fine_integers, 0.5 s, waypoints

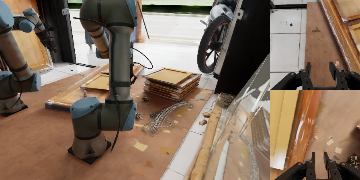R 553 -181 67, 0 0 -100, 52 -85 0, 24. L 434 436 282, 43 0 -90, 0 -100 0, 49. Camera -442 -845 575, 78 47 -41, 52 -85 0
55297,-18128,6688,30209,8517,-9,2398,43380,43634,28221,30645,-2,6859,4939

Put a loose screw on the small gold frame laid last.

54975,-21029,5516,30196,8563,43,2442,43379,43643,28229,30652,-20,6875,4960
